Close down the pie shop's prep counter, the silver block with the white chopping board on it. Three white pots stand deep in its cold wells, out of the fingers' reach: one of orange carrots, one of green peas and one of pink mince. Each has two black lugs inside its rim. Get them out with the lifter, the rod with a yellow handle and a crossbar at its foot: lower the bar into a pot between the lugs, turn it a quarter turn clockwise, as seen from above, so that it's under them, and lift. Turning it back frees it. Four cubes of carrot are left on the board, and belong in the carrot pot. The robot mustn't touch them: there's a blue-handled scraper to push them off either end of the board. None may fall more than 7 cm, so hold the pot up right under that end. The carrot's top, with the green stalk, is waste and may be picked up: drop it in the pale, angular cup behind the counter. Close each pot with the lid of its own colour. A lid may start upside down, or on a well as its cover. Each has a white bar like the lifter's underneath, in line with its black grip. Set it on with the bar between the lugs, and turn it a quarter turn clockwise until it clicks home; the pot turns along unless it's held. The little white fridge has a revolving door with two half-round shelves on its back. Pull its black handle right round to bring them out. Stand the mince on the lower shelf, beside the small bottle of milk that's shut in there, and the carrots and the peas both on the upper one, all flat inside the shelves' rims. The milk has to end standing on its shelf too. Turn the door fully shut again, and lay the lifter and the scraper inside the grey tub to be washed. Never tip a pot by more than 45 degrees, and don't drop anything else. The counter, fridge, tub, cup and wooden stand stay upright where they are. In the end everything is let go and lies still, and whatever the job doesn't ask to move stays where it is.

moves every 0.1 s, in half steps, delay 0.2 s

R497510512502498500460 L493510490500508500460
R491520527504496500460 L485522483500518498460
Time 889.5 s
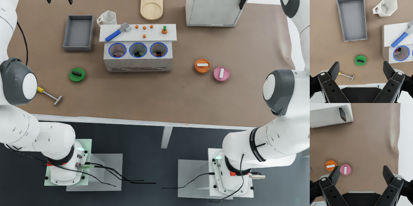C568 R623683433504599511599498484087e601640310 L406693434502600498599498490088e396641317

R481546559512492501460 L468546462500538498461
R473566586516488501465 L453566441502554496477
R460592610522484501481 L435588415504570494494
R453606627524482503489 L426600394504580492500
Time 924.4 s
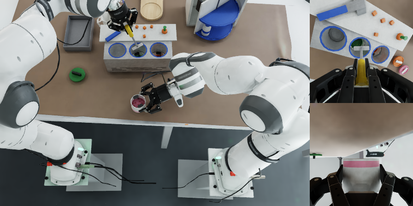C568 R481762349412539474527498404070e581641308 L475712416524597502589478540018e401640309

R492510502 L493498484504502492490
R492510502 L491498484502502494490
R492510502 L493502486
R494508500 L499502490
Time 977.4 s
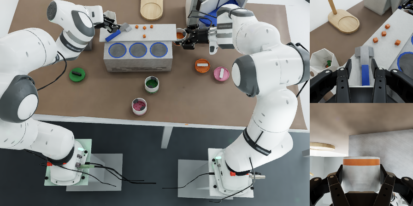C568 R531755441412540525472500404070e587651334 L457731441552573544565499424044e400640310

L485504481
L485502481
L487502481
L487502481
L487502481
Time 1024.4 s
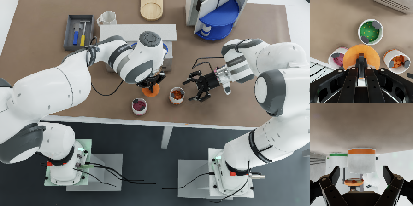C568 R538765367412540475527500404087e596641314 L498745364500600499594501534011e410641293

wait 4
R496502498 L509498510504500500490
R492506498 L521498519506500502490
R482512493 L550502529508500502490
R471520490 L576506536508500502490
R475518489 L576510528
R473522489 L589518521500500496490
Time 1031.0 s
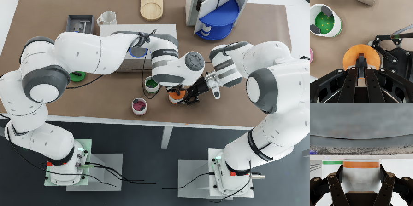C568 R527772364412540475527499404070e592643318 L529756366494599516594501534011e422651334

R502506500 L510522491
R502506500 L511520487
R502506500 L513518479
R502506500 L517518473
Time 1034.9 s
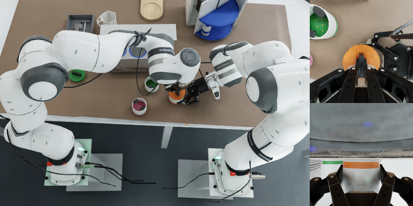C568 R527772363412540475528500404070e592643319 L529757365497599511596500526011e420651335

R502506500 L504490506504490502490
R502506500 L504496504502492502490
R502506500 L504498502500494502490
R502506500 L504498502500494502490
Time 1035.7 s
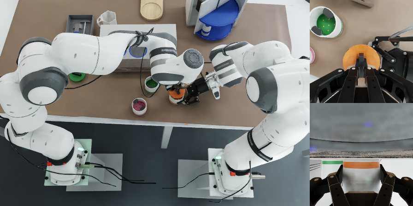C568 R527772363412540475528500404070e592643319 L529754366495599515594500534011e421650332

R502506500 L502504500
R502506500 L502504500
R502506500 L502504500
R502506500 L502504500
R502506500 L502504500
R502506500
R502506500
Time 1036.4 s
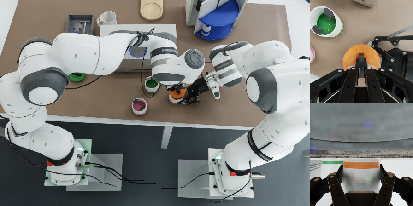C568 R527772363412540475528500404070e592643319 L529753366494599515594500534011e422650332

R502506500
R502506500
R502506500
R502506500
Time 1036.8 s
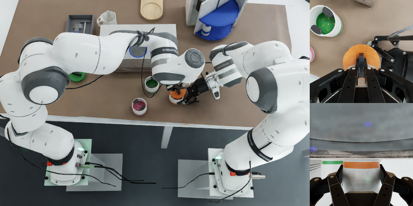C568 R527772363412540475528500404070e592643319 L530754366494599514594500534011e422650333

R502506500 L500502498
R502506500 L500506498
R502506500 L500514496
R502506500 L500522494
R502506500 L502530492500500502490
R502506500 L501536490
R502506500 L503534488
R502506500 L503530488
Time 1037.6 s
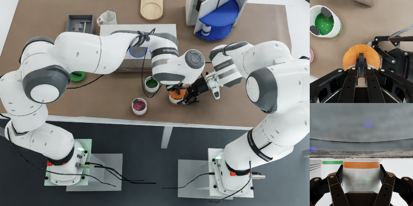C568 R527772363412540475528500404070e592643319 L529756366494599515594501534011e422651334

R502506500 L505520488
R502506500 L505514486
R502506500 L507508484
R502506500 L507504480
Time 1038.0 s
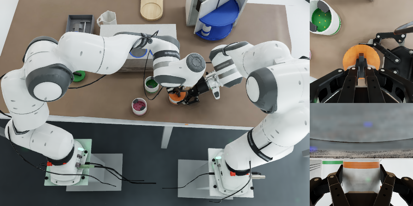C568 R527772363412540475528500404070e592643319 L530759365493599514594502534011e424652336

R502506500 L509504477
R502506502 L509506473498500496490
R502506502 L507512480492502494490
R502506502 L505516482483504491490
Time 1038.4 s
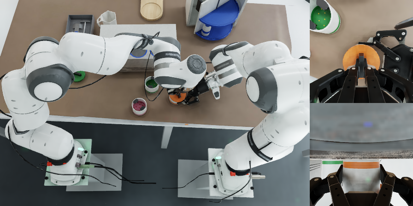C568 R527772363412540475528500404070e592643319 L530759364493599514594502534011e424653336

R502506502 L503520486479512491490
R502506502 L501524488475518489490
R502506502 L499526488477516491490
R502506502 L498526492480526493490
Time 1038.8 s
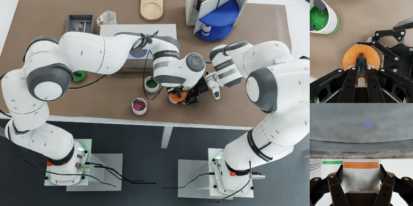C568 R527772363412540475528500404070e592643319 L531760364494599513595502532011e424653336

R502506502 L496526496482536493490
R502506502 L494524496484536495490
R502506502 L494524496486530495490
R502506502 L496524494488520497490
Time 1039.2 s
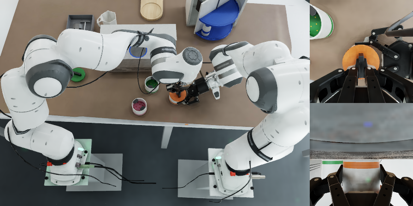C568 R527772363412540475528500404070e592643319 L531760365497600506598502518011e422653339

R502506502 L496524494490512497490
R502506502 L496524494492506496490
R502506502 L496524494492504496490
R502506502 L496524494492504496490
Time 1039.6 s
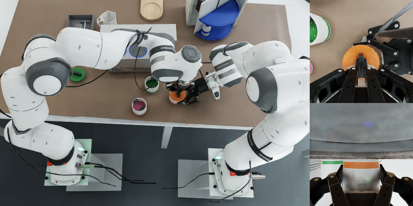C568 R527772363412540475528500404070e592643319 L531760365498600504600502509011e422654340

R502506502 L496524494492504496490
R502506502 L496524494492504496490
R502506502 L496524494492502496490
R502506502 L494524494492502496490
R502506502 L494524494492502496490
R502506502 L494524494492502496490
R502506502 L494524494492502496490
R502506502 L496524494492502496490
R502506502 L496524494492510496490
R502506502 L496524496492516496490
R502506502 L496524496492532496490
R502506502 L496524498492544496490
R502506502 L496524500492556496490
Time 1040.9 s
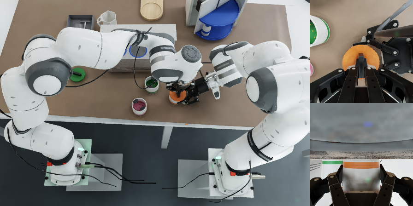C568 R527772363412540475528500404070e592643319 L531760365498600504600502504011e422654340

R502506502 L494524500492562498490
R502506502 L496522500494574498490
R502506502 L496520500494582498490
R502506502 L496520500496590498490
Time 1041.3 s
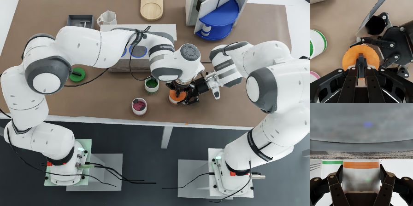C568 R527772363412540475528500404070e592643319 L531760365499600502597502477011e421654342

R502506502 L498518498496596498490
R502506502 L498516500496596498490
R502506500 L498514500496596498488
R502506500 L500512500496588498486
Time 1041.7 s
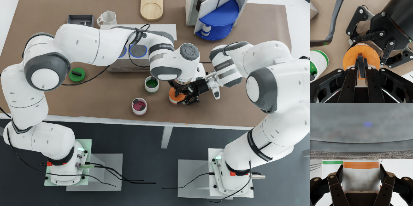C568 R527772364412540475527500404070e592643319 L531760365499600502582502443012e420655344

R502506500 L500512500496584498483
R502506500 L500510500496580498481
R502506500 L502508500498578498480
R502506500 L504508500498564496479
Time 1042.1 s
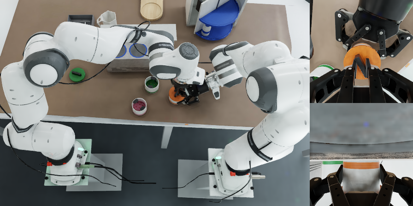C568 R527772364412539475527499404070e592643319 L530760365499600501550501414021e418657347

R500504498 L506508498498552496479
R498504496 L506508498498538496490
R498504494 L506508498498528496490
R496504494 L506508498496522496490
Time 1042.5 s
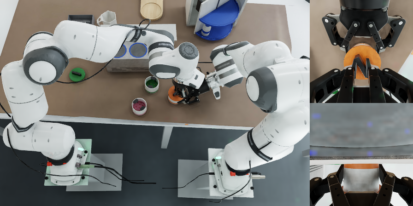C568 R527772364411540476526499403070e592643319 L530760365499600501528502404022e417658349

R496504494 L508508498496520496490
R496504494 L508508498496518496490
R496504492 L508508496498516496490
R496504492 L508508496498514496490
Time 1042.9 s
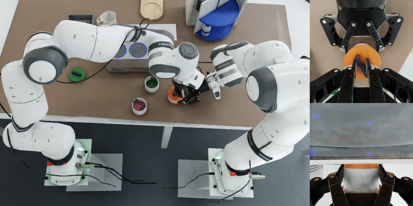C568 R528772364411540476526499403070e592643319 L530760365499600501524502403022e417658349

R496504492 L508508496498512496490
R496502492 L508508496498512496490
R496502492 L508508496498512496490
R496502492 L508508496498512496490
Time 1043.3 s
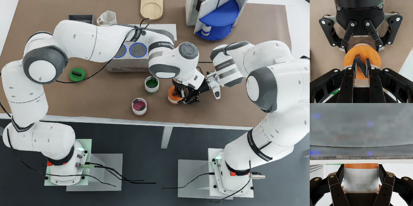C568 R528772365411540476526499403070e592643319 L530760365499600501522502403022e417658349

R496502492 L508508496498510496490
R496502492 L508508496496510496490
R496502492 L508510496498504496490
R496502492 L508510496498496496490
R496502492 L508512496498476496490
R496502492 L508512498498454496490
R496502492 L506514498498434496490
R496502492 L506516498498424496481
R496502492 L504518498498420496483
R496502492 L504518498500420496486
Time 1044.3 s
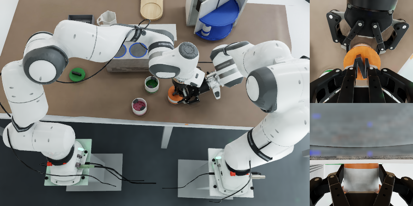C568 R528772365411540476526499403070e592643319 L530760366499600501543501410016e417658349

R496502492 L502520496500422496488
R496502492 L502520496500424496490
R496502492 L500522498500436496490
R496502492 L500522496500444496490
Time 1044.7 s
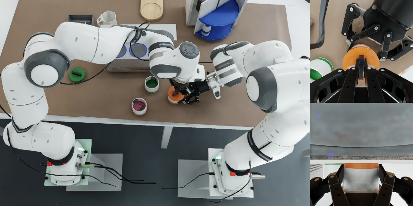C568 R528772364412540476527500404070e592643319 L530761366498600501572502431011e419657346

R496502494 L502520494498462496490
R496502494 L502522494498474496490
R496502494 L502522494498482494490
R496502494 L502522494498486494490
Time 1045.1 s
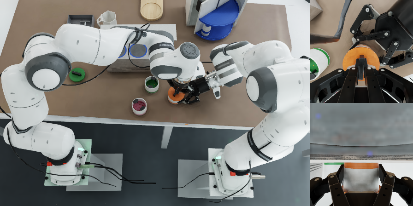C568 R528772364412540475527501404070e592643319 L530761366498600502585503447011e420656344

R496502494 L502522494498488494490
R496502492 L502522492498488494490
R496502494 L502522492498494494490
R496502492 L502522492498502496490
R496502494 L502522492498518496490
R496502492 L504522492498536496490
R496502494 L504520492496550496490
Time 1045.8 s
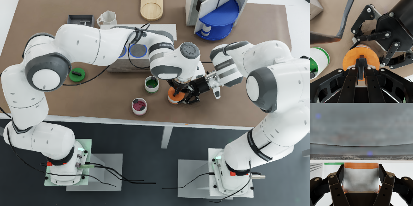C568 R528772364412540475527501404070e592643319 L530761366498600502585503448011e420655344

R496502494 L502520492496558496490
R496502494 L502520492496568496490
R496502494 L502520492496578496490
R496502494 L502518494496588496490
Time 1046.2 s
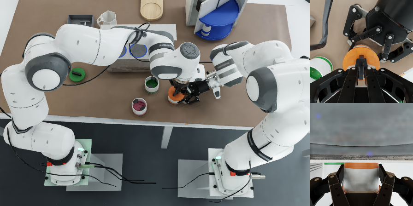C568 R528772364412540475527501404070e592643319 L531761366498600502572503431011e420655344

R496502492 L502516494496596496489
R496502492 L502516492496596496486
R496502492 L502514492496596496483
R496502494 L504512492496588496481
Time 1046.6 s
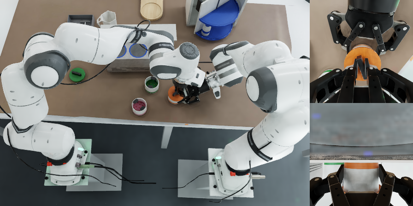C568 R528772364412540475527500404070e592643319 L531761366499600502535502406019e419656346

R496500492 L506512492496582496480
R493500490 L508510494496574496480
R493498488 L510510493496570494480
R491498484 L512508491496556494490
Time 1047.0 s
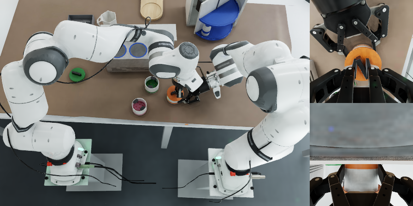C568 R528773365412541476526500404068e592643319 L530760365498600501494501400021e417658349

R489496481498496502460 L514508491496544494490
R487496479498496502460 L516510491496528494490
R485496477496494502460 L515510489496518494490
R485496475496494502460 L517510489496512494490
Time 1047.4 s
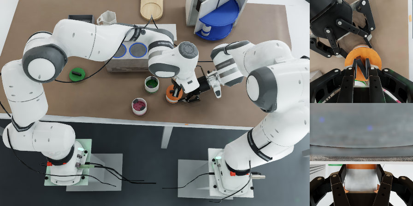C568 R529773367412542478525501403064e592643319 L529760366497600501469500405021e416659351

R483496475496494504490 L517510489496508494490
R482496473496494504490 L517510489496508494490
R482496473496494504490 L517510489496506494490
R482496473496494504490 L517510489496506494490
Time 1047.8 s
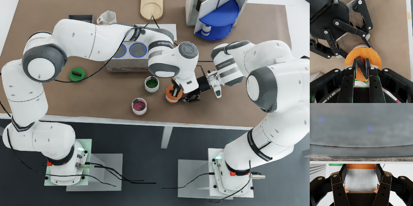C568 R529773367412542478525501403063e592643319 L529760366497600501466500406021e416659351

R482496473496494504490 L517510489496506494490
R482496473496494504490 L517510489496506494490
R482496473496494504490 L517510489496506494490
R482496473496494504490 L517510489496506494490
R482496473496494504490 L517510489496506494490
R482496473496494504490 L517510489496506494490
R483492477496494504525 L515508489496500494514
R483490483496494504525 L514508491496494494510
R477486487496494504525 L506506494496478494510
R472482494496496504520 L500504494496462494510
R466474502498498504507 L486500499498448496500
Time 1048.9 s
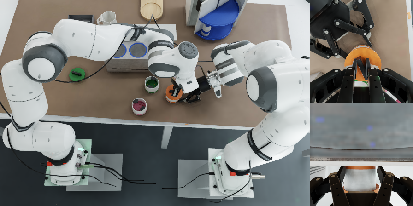C568 R529773367412542477525501403067e592643319 L529760366497600501466500406021e416659351

R465470512 L478498499498438498500
R467468516 L474496495498446498500
R469470516500506504500 L472496496500458500500
R475470519498508504500 L472496494502472502500
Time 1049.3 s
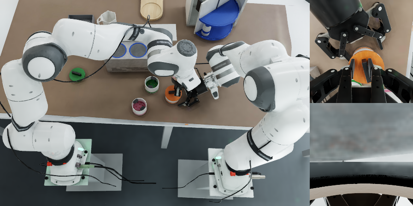C568 R526775363414543472530499405087e590644320 L530760367500600499488499401031e416659351

R481468521498508506500 L474496493502482502500
R483468521498510506500 L478496493504486502500
R485468523498510506500 L480496495502488502500
R485468523498510506500 L480496495502488502500
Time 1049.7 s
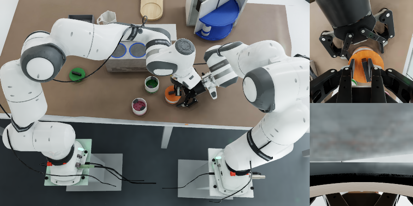C568 R524775362414543472531500405087e590644320 L529760367501600498498498400031e415658351

R489470519498508504500 L480496497504492502500
R491472511498504504500 L484496497504494502500
R494476504 L490496499
R498482500500502502460 L496496500504500502470
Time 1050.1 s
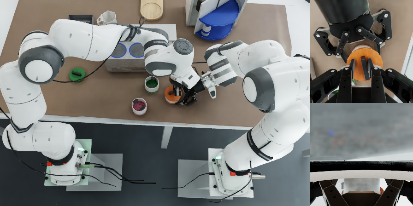C568 R523773365413542474528499404087e590644320 L527760366501600498502498400031e414657348

R500488498500502502460 L502496502502500500470
R502494496500500500460 L508496502500502498470
R504500494500500500460 L508498502498502498486
R504500492502500500460 L508498500498502498490
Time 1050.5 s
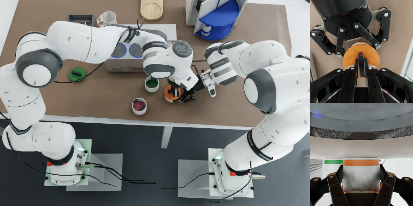C568 R522771366412541475527499404071e590643319 L525760366499600500504500400013e414655345

R504500492502500500460 L508498500498502498490
R504500494 L508498500498502498490
R504500494 L508498502
R502500494 L508498502
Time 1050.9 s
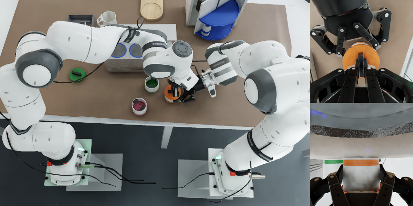C568 R522771366412541475527499404070e590643319 L525760366499600500504500400011e414654345

R502502494 L506500502
R500502496 L506500504
R500502496 L504502504498498500490
R502504496 L504502504498494500490
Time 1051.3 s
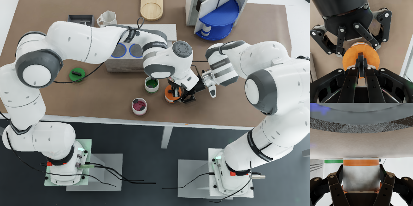C568 R522771366412541476526499403070e591643318 L526760366500600500504500400011e414654345

R502504498 L504504504498480500490
R502506498 L504506504500464500490
R502506498 L504506506500446500490
R502504498 L502504506502432500490
L502504506502422500490
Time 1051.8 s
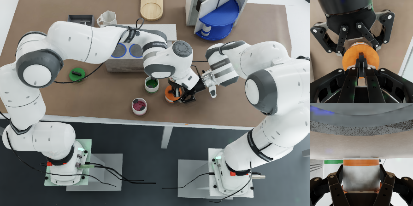C568 R523771365412541476526499404070e591643318 L526760365500600499512499401011e414654345

L500504504502418500490
L498504500504420502490
L498504498504420502490
L496504498504420502490
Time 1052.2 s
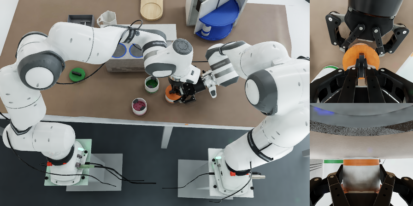C568 R523771365412541476527500404070e591643318 L527760366500600498542498409011e415654344

L496504496504420502490
L496504496504424502490
L496504494504428502490
L496506494504442502490
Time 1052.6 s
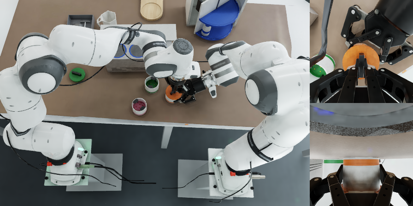C568 R523771365412541476527500404070e591643318 L527760367500600498577498436011e417652340

L496506494504456500490
L496506494502472500490
L496506494502482500490
L498502492502488500490
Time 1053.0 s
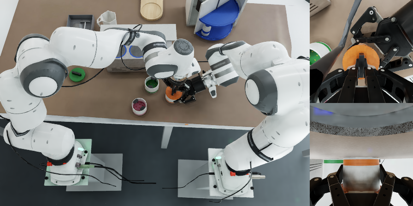C568 R523771365412541476527500404070e591643318 L527760367500600499590500457011e418652338

L498498492502490500490
L498486492504490500490
L498474492504492500490
L498454494504492500490
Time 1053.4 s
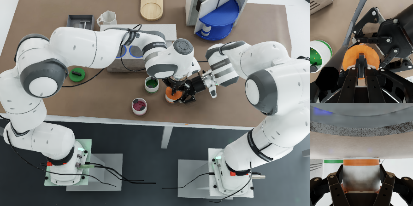C568 R523771365412541476527500404070e591643318 L527760367500600498592499460011e418651338

R500504502 L496434496504494502490
R500504504 L494432498506496502490
R500504504 L488440499506498504490
R500504506 L482462493504498506490
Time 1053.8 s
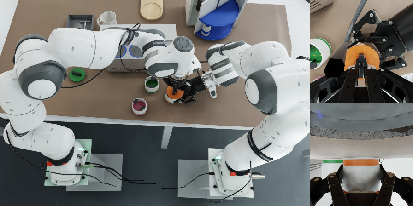C568 R523771365412541475527500404070e591643318 L528757366501600497593498463011e418651336

R502504506 L477482489500498506490
R502504506 L477494487500498506490
R502504506 L477498489498500506490
R502504506 L477498489498500506490
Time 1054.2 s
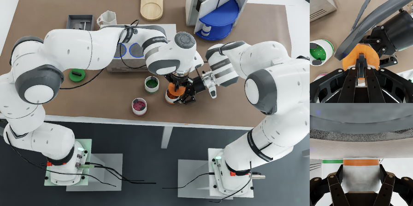C568 R523771364412540475527500404070e591643318 L529750367503600500593498463011e418649333

R500504506 L477498489500500506490
R500504506 L479498491
R500504506 L484498493
R500504506 L488498497
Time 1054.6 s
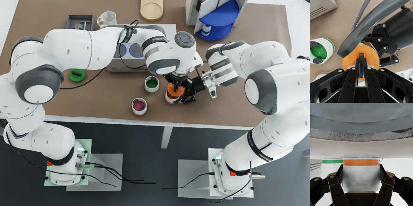C568 R523771364412540475527500404070e591643318 L528750367501600499593498463011e417648332

R500504506 L492500498
R502504506 L496502500
R502504506
R502504504
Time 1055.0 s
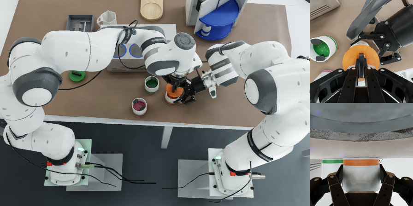C568 R522771365412540475527500404070e590643318 L526749366500600500593500463011e417648330

R502504504 L504502502
R502504504 L504500502
R502504504 L504500500
R502504502 L504500500
R502504502 L506500500
R502504502 L504500500
R502504502 L504500500
R502504502 L504500500
R502504502
R502504502
R502504502
R502504502 L502504500500504500490
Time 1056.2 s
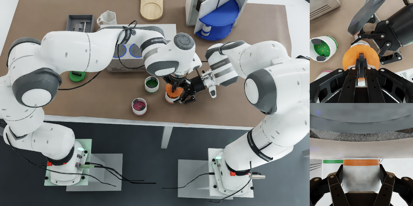C568 R522771365412540475527500404070e590643318 L526749366500600500593500463011e417647330

R502504502 L502506500504508498490
R502504502 L500512502510518493490
R502504502 L498518502516526491490
R502504502 L490522505520532493490
R502504502 L482520509526534493490
